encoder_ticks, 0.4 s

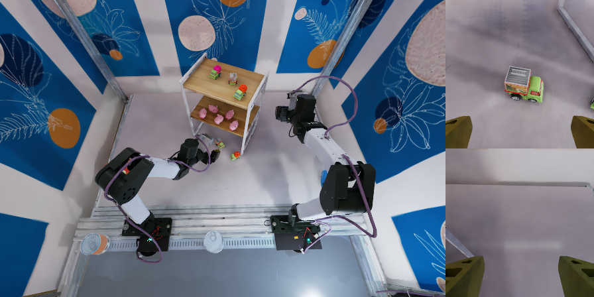R joints 0 85 61 -6 0 0, 456 -306 212, 86 1 -51, 1 -100 0, 57. L joints -36 100 36 37 1 0, 352 48 69, 69 -53 -48, -61 -79 1, 76. Camera -110 -12 850, 50 0 -87, -2 -100 -1
2052,3018,2737,1984,2050,2052,57,1640,3187,2453,2464,2063,2049,76

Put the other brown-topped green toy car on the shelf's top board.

2052,3018,2737,1984,2050,2052,57,1638,3203,2475,2546,2087,2060,76
